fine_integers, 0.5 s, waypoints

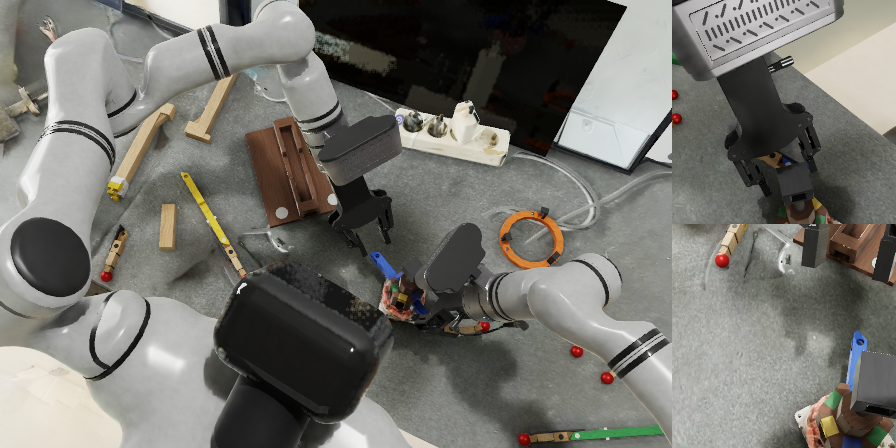R 281 -66 99, 0 37 -93, 99 -15 -6, 49. L 296 50 190, -22 -53 -82, -84 53 -13, 31. Camera 2 -65 1013, 32 19 -93, 51 -86 0
28131,-6566,9864,-21562,-18302,-3517,4916,29563,5040,18973,12166,-23225,5371,3065

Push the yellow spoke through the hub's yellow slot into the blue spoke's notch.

30630,-4988,13437,-14433,-20191,-5222,5042,23807,21812,9783,7539,-28937,2816,2984
